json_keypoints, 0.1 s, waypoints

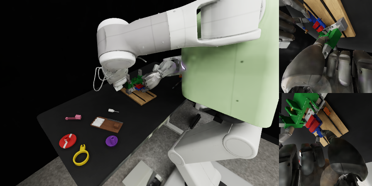R 391 21 77, 70 -8 -71, -15 -99 -3, 14, tips -42 -84 194, -41 -106 195, -24 -79 96, -4 -83 91, 16 -88 80. L 502 67 109, -8 -54 -84, 99 -12 -2, 30, tips -44 75 197, -44 115 197, -25 76 99, -5 79 94, 14 82 85. Camera -67 610 564, 53 -62 -57, -76 -65 0
{"right": {"points": [307.1, 30.7, 162.8, 393.3, 38.1, 77.8, 388.2, 4.0, 76.7], "thumb": [-41.6, -84.3, 193.9], "index": [-41.0, -105.9, 194.9], "middle": [-23.9, -78.6, 96.1], "ring": [-4.3, -82.7, 90.8], "little": [16.3, -88.3, 79.6]}, "left": {"points": [512.0, 132.3, 209.8, 526.8, 64.4, 108.8, 477.5, 70.5, 109.7], "thumb": [-44.2, 75.4, 196.7], "index": [-44.4, 114.7, 197.3], "middle": [-24.8, 76.3, 99.4], "ring": [-4.7, 78.7, 94.2], "little": [14.1, 82.2, 84.5]}}

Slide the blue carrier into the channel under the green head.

{"right": {"points": [311.6, 29.9, 162.9, 396.7, 30.3, 77.7, 393.8, 10.5, 77.0], "thumb": [-41.6, -84.2, 193.9], "index": [-41.2, -106.4, 195.1]}, "left": {"points": [511.9, 132.2, 209.9, 512.1, 66.2, 109.1, 492.2, 68.7, 109.5], "thumb": [-44.5, 74.8, 196.9], "index": [-44.5, 115.0, 197.4], "ring": [-4.8, 78.8, 94.1]}}
